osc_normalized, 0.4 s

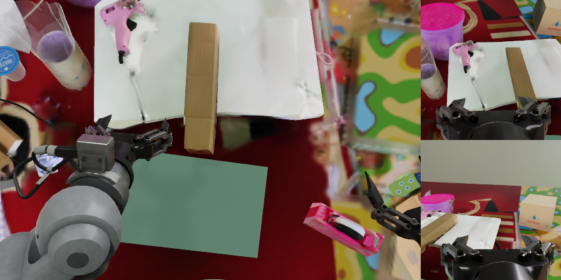R 419 -339 395, 93 26 -27, 27 -96 0, 97. L 515 97 360, 68 -10 -73, -9 -99 5, 97. Camera 298 -9 1055, 25 -3 -97, -1 -100 3

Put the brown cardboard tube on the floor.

[0.000, 0.000, 0.000, 0.000, 0.000, 0.000, -1.00, 0.290, -0.550, -0.188, 0.024, 0.281, 0.056, -1.00]
